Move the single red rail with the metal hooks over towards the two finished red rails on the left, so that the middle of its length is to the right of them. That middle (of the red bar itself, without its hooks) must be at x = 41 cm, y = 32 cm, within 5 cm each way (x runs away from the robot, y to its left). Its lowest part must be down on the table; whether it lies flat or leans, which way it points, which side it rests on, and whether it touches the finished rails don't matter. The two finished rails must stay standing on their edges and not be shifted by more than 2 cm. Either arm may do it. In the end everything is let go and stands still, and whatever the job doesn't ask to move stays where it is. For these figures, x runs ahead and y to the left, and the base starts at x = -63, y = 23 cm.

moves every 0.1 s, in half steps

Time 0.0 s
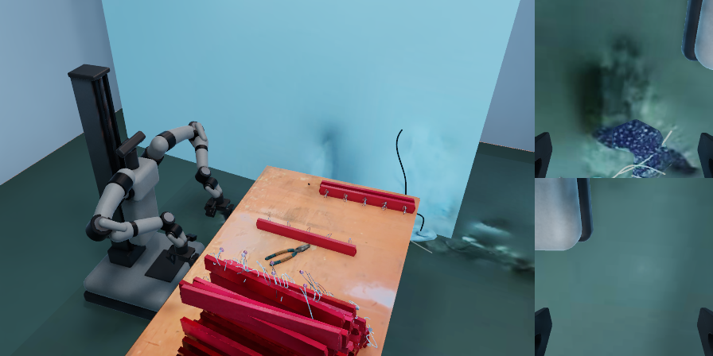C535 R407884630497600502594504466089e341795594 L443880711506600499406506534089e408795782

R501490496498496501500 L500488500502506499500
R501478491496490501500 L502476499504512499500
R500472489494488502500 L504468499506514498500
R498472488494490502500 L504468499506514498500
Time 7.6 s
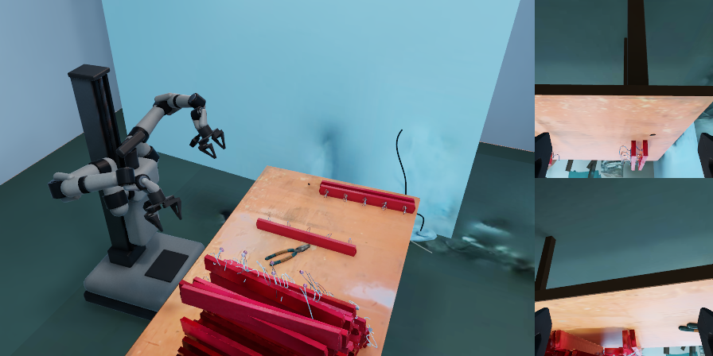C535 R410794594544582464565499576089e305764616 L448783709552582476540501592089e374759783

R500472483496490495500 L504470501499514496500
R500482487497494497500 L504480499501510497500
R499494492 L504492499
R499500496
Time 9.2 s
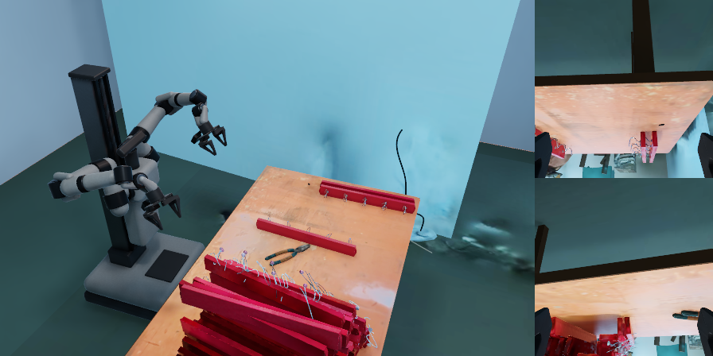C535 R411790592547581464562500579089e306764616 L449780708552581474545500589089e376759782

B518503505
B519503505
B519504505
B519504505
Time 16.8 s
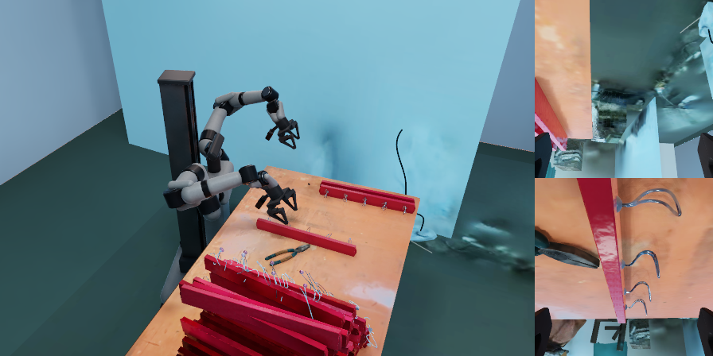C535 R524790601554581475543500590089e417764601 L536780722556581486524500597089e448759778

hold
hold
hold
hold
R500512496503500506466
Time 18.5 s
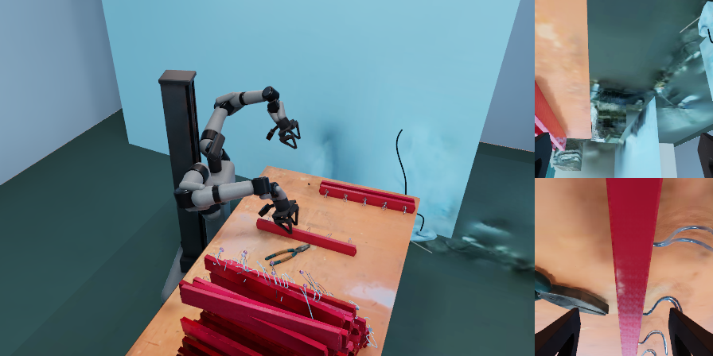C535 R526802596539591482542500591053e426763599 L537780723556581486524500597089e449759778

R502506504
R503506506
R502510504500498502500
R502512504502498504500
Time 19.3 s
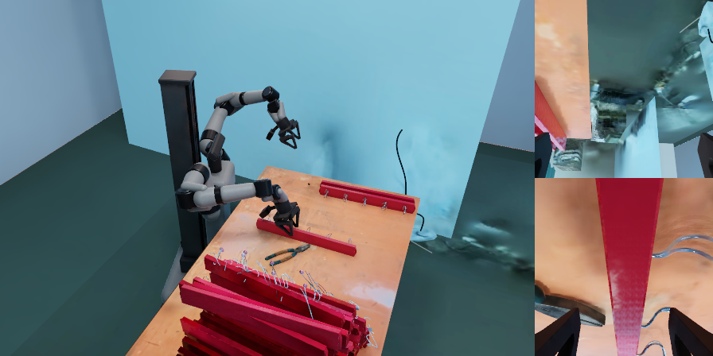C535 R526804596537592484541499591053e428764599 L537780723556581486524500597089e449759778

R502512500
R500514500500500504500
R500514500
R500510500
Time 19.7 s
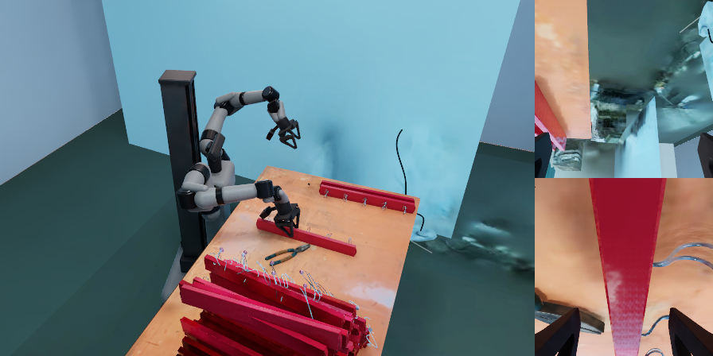C535 R526806596535592484541500591053e429764599 L537780723556581486524500597089e449759778

R500506502
R502504502
R502504502
hold
hold
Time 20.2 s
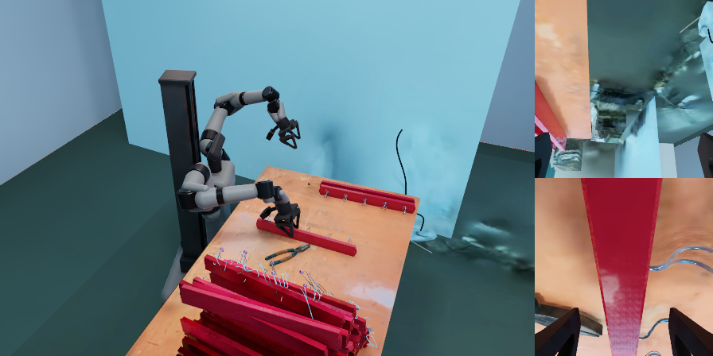C535 R526806596535592484541500591053e429764599 L537780723556581486524500597089e449759778

hold
hold
R500502498500500500460
R500502498500500500460
R500500500502500500460
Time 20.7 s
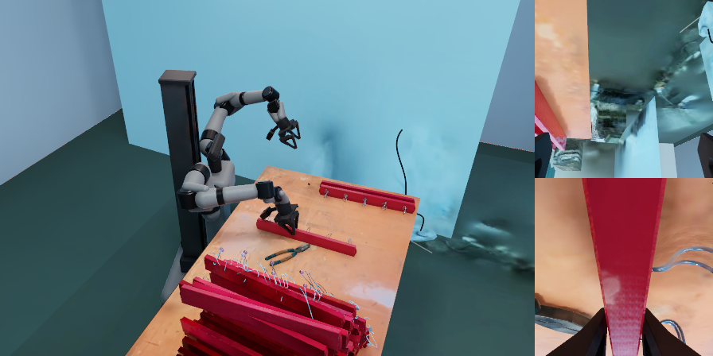C535 R527806596535592484541500591018e429764599 L537780723556581486524500597089e449759778

R500500500502500500480
R498500500500500500487
R498500502500498500487
R498500502500498500487
hold
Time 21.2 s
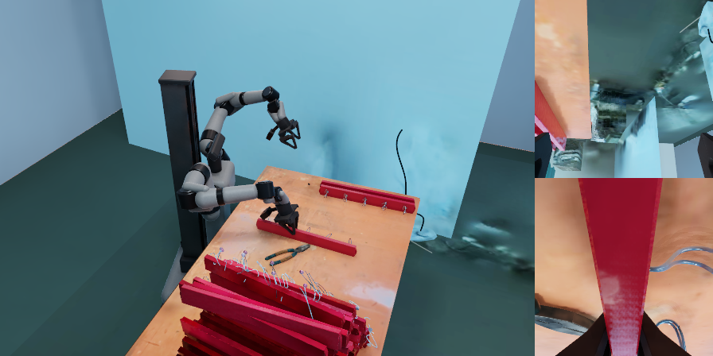C535 R527806596535592485541500591014e429764599 L537780723556581486524500597089e449759778

hold
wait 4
R500488500
R500476500
R500472500
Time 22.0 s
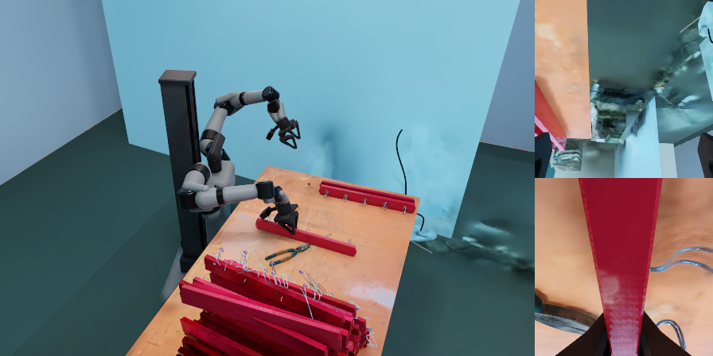C535 R526805596534593485541500591014e430763599 L537780723556581486524500597089e449759778

R506466503
R511462507
R511462507
R509464509
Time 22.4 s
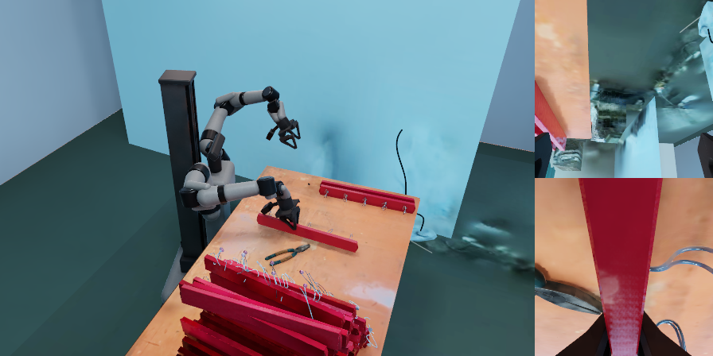C535 R527800596534593485541500591014e432762599 L537780723556581486524500597089e449759778

R509464507
R507476505
R504486503
R502494502
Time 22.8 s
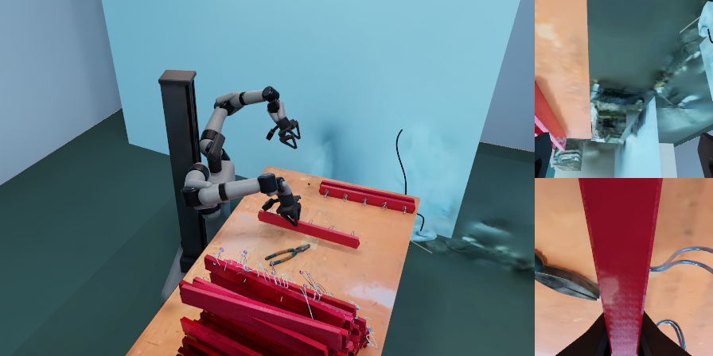C535 R528797597534593484541500591014e433762600 L537780723556581486524500597089e449759778

R500494502
R500494502
R500494500
R500494500
R502496500
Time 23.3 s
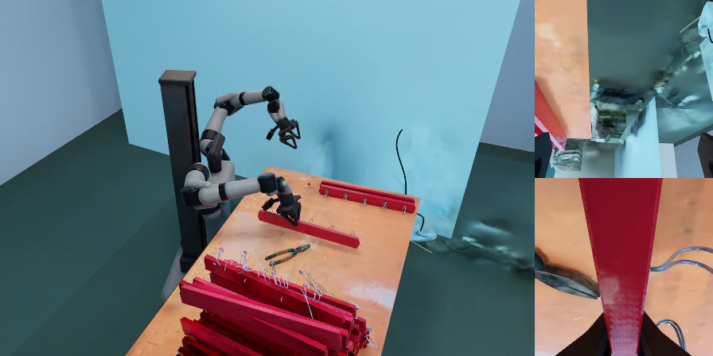C535 R528796597534593484541500591014e433762600 L537780723556581486524500597089e449759778

R500498502
hold
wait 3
R511500507
R520502514
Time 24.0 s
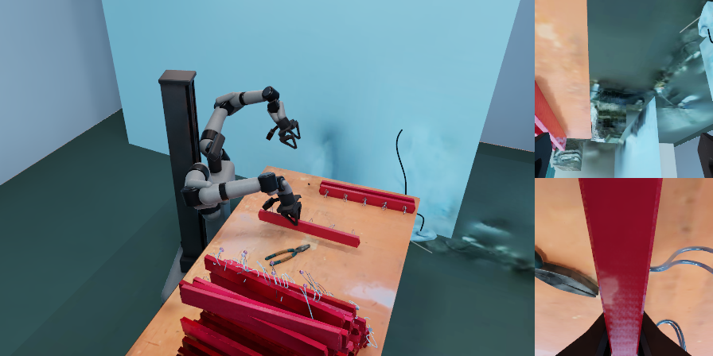C535 R529796598534593484541501591014e434761600 L537780723556581486524500597089e449759778

R528502519
R528502517
R528504515
R526504513
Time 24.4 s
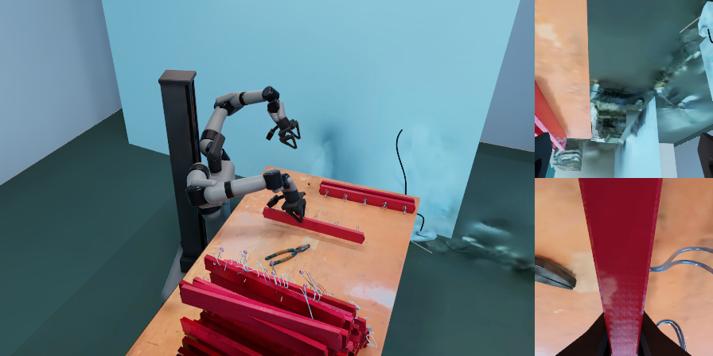C535 R534796602535592484540501592014e438761600 L537780723556581486524500597089e449759778

R526502513502500500490
R528502513
R528504515
R528504517
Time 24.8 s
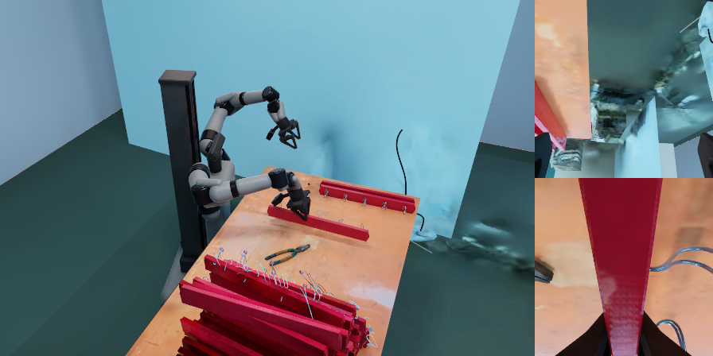C535 R539796605535593485539500592014e443760601 L537780723556581486524500597089e449759778

R530502515500500500490
R530502515
R528504515
R524506511
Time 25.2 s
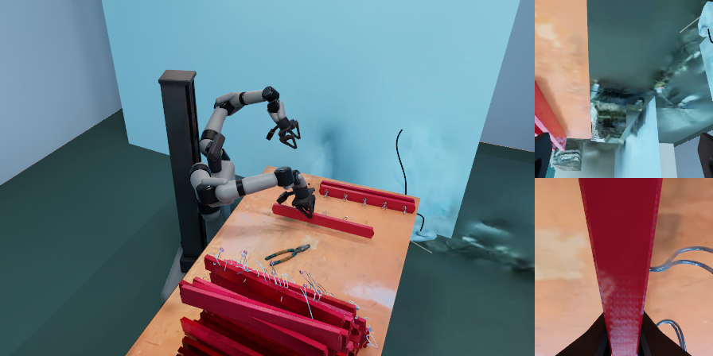C535 R544796608535593486538500592014e448760602 L537780723556581486524500597089e449759778

R525504511
R527504511
R530502515498500500490
R528504513
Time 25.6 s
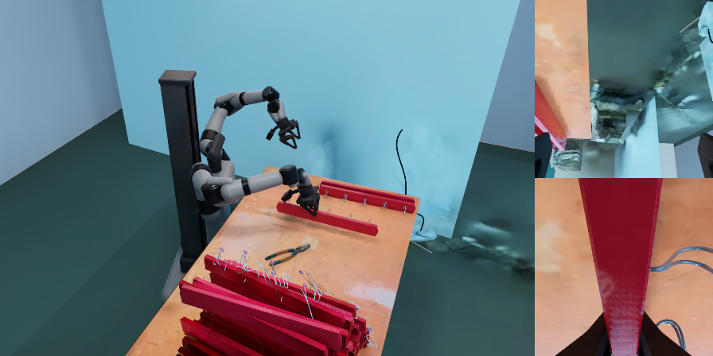C535 R548796612535593486538500593014e452760603 L537780723556581486524500597089e449759778

R528504513
R529506511
R529504511
R525504509
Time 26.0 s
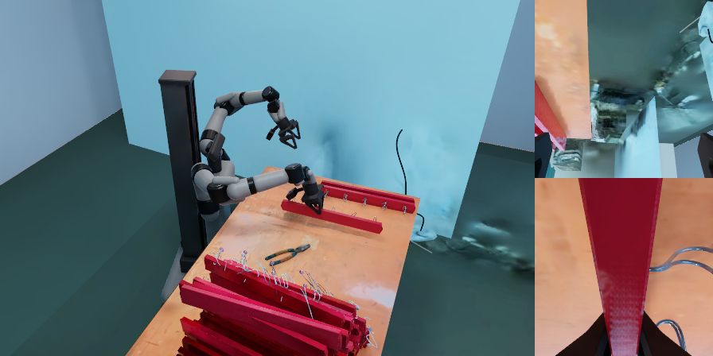C535 R553796615535593486538500593014e457761604 L537780723556581486524500597089e449759778

R525504509500500500490
R527504509
R529506511e526496519
R528508515e527496521
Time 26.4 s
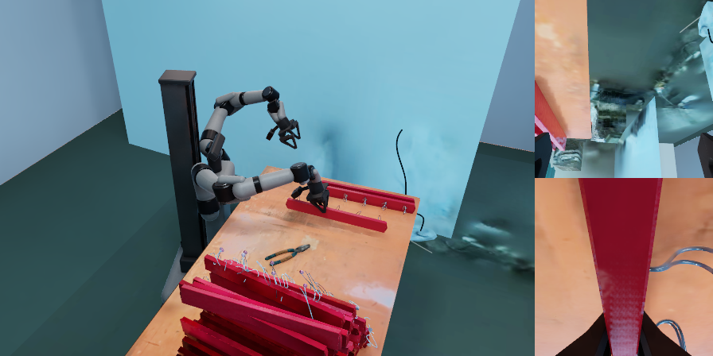C535 R558797617534593486538500592014e462761606 L537780723556581486524500597089e449759778

R528506517
R528502519
R530502515
R525506511498500500490
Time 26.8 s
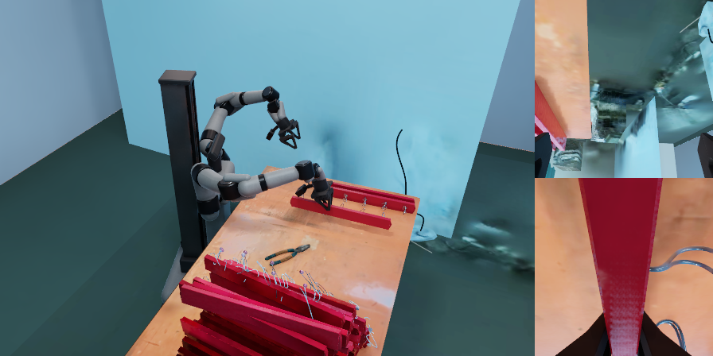C535 R563796621535593487537499593014e467761609 L537780723556581486524500597089e449759778

R525506511
R525506511
R528506513
R528506513498500500490
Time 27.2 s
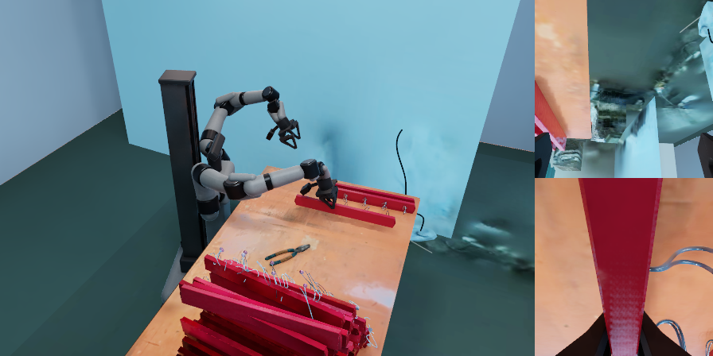C535 R568797624535593487537499593014e472762612 L537780723556581486524500597089e449759778

R528506513
R528508513e525500527
R526508513498498500490e526498531
R524504515
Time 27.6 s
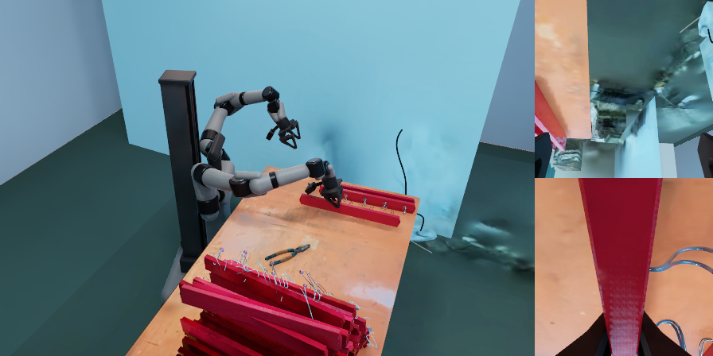C535 R573798626534593486537500593015e477762616 L537780723556581486524500597089e449759778

R522508517
R520514514
R517518510
R519518510
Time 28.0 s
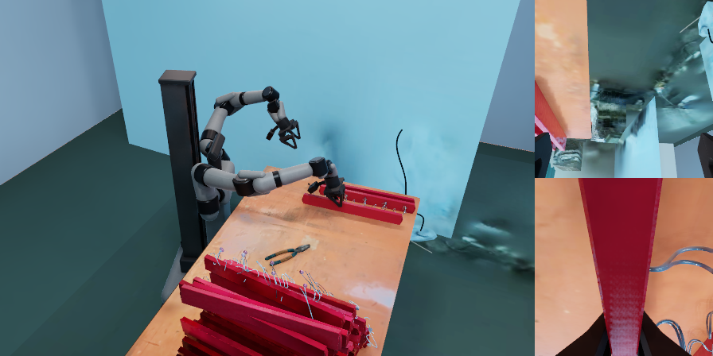C535 R576799629535593486535501594015e480763619 L537780723556581486524500597089e449759778

R519516508
R517514508
R515512506
R515510506
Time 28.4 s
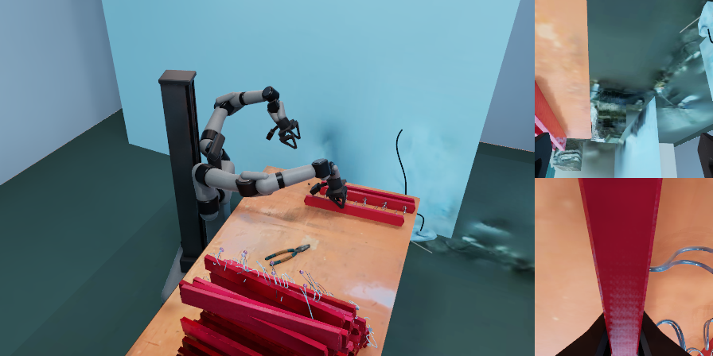C535 R578802631534593486535501594015e482764620 L537780723556581486524500597089e449759778

R515508506
R513510507
R508510503
R506512499e501500506
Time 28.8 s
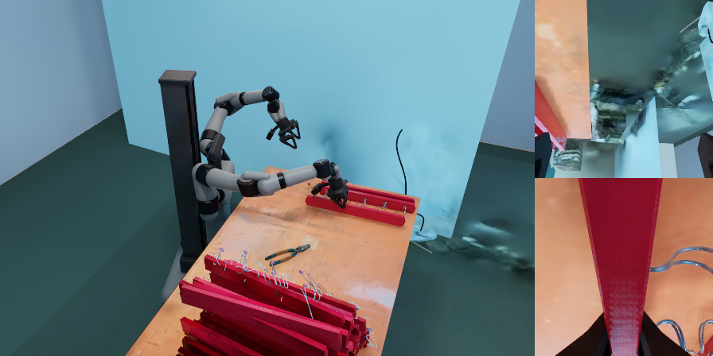C535 R579803632534593487535500594015e484765620 L537780723556581486524500597089e449759778

R506512499e500500504
R506512497
R506512499
R504516500
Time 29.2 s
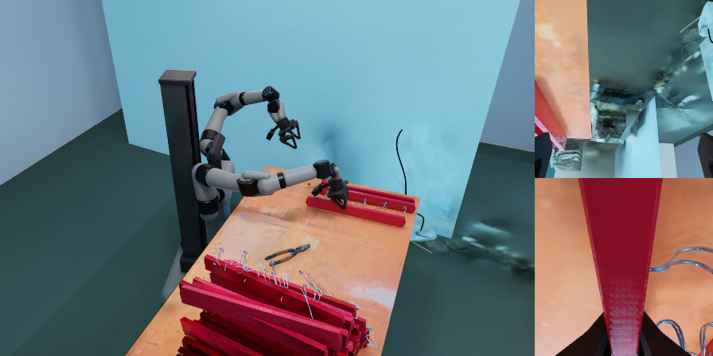C535 R580804632535593487536500593015e483765621 L537780723556581486524500597089e449759778

R504516500
R504516498
R503516496
R503516496500500500490
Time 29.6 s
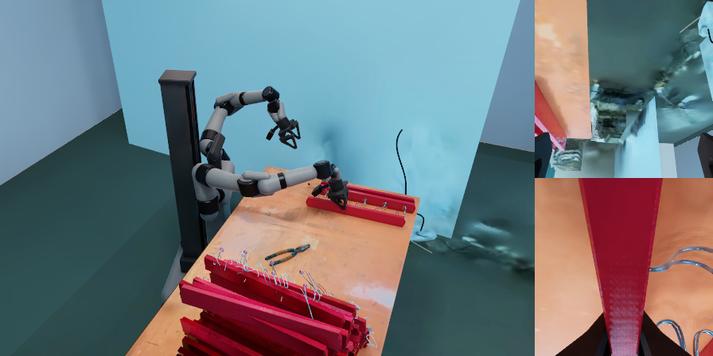C535 R580806633535593487535500594015e484765621 L537780723556581486524500597089e449759778

R503512494
R501508494
R501506494
R501506494
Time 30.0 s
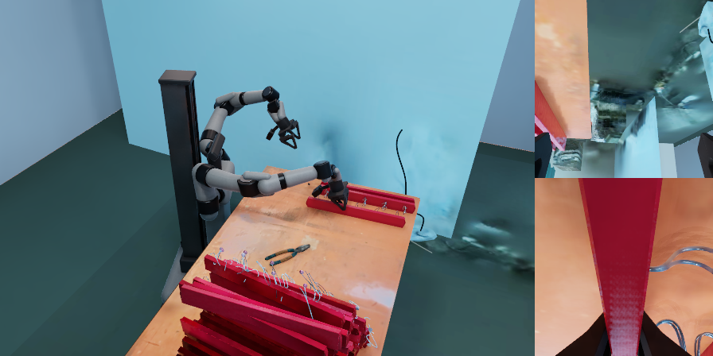C535 R580806633535593487535500594015e484765620 L537780723556581486524500597089e449759778

R501506494
R501504494
R500504496
R500504498
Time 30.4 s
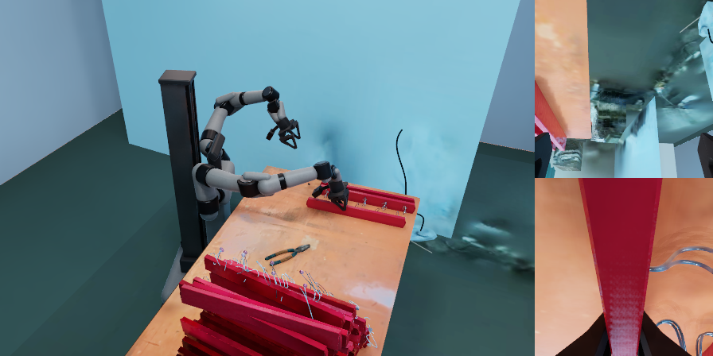C535 R580806633535593487535500594015e484766620 L537780723556581486524500597089e449759778

hold
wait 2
R500502500500500500531
R500502500500500500531
R500502500500500500526
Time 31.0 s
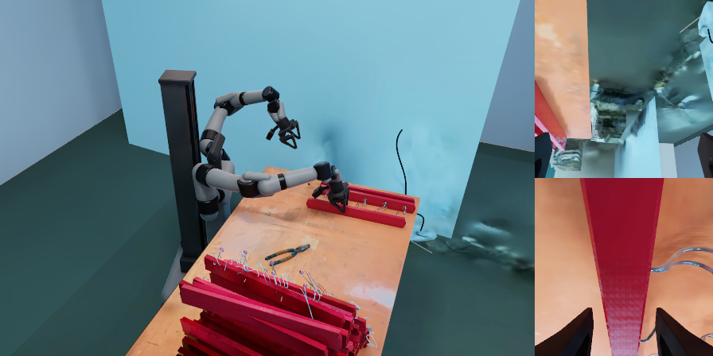C535 R580807632535593487535500594040e484766620 L537780723556581486524500597089e449759778

R500500500500500500508
hold
hold
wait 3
R498486500500500496500
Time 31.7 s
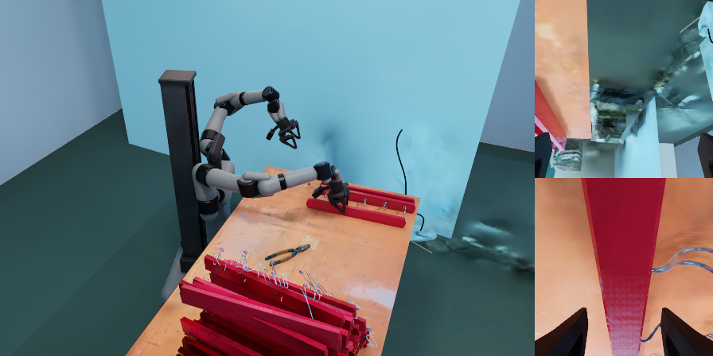C535 R580807632535593487535500594044e483765620 L537780723556581486524500597089e449759778

R496476502497500494500
R496470500497500492500
R496462502497500492500
R496470500497500494500
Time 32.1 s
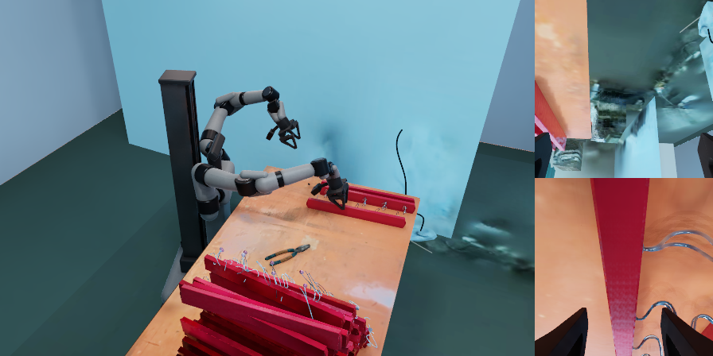C535 R580802633539591486535500594044e481763619 L537780723556581486524500597089e449759778

R492474501497500494500
R488474501497500494500
R486470504499500492500
R487468506499500492500
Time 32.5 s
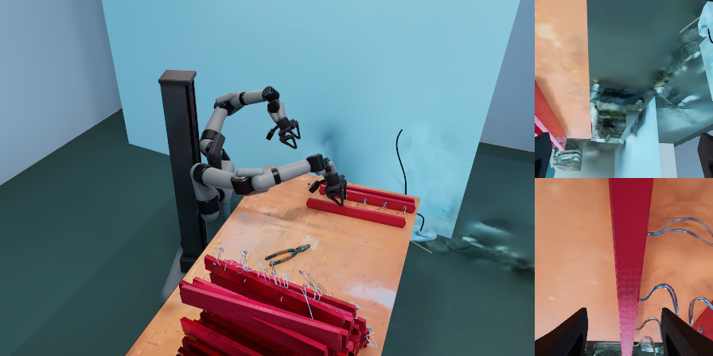C535 R578797633543589483535501594044e477761618 L537780723556581486524500597089e449759778

R485470508499500492500
R487470508499500492500
R487472508499500494500
R485472508499500494500
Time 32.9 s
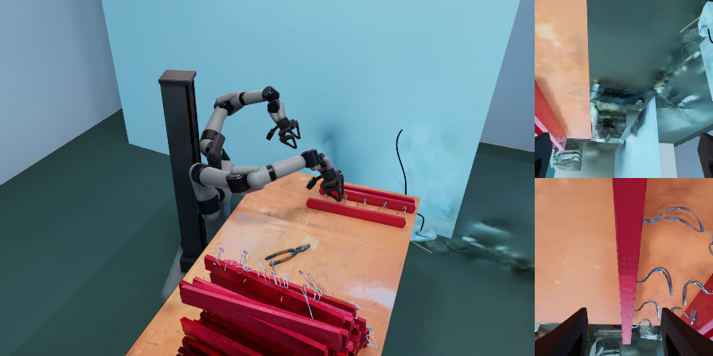C535 R575792634547586482535501594044e473758617 L537780723556581486524500597089e449759778

R483474508499500494500
R481472510499500494500
R483472508499500494500
R483472508499500492500
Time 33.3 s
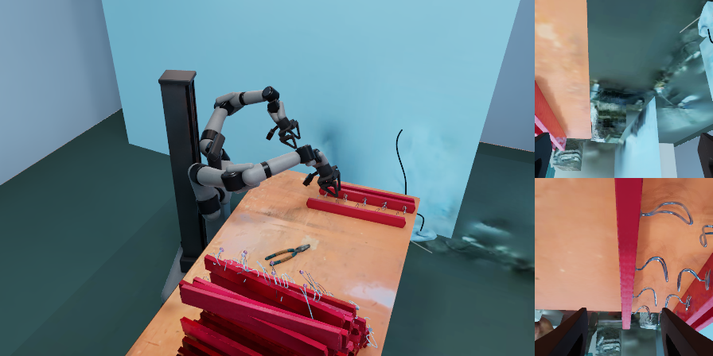C535 R572787635551584480535501594044e469756617 L537780723556581486524500597089e449759778

R481474508499500492500
R481472508499500494500
R489480505
R494492503
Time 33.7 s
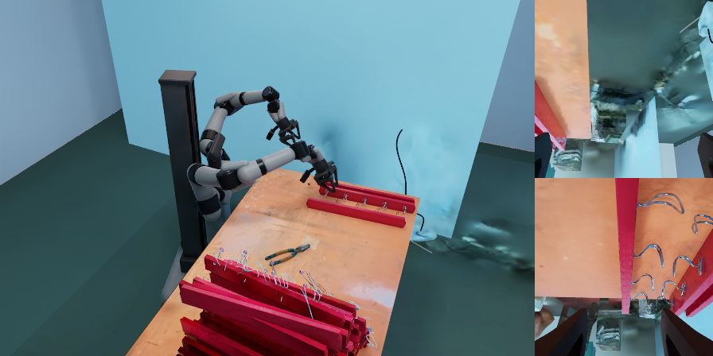C535 R570783636554582480535501594044e465754616 L537780723556581486524500597089e449759778

hold
hold
hold
hold
hold
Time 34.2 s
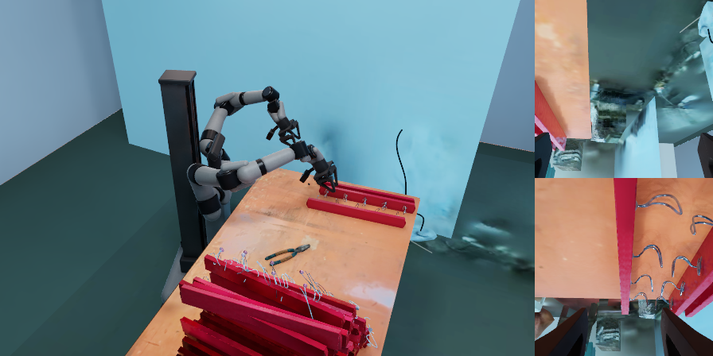C535 R570783636554582480534500594044e465754616 L537780723556581486524500597089e449759778

hold
hold
hold
hold
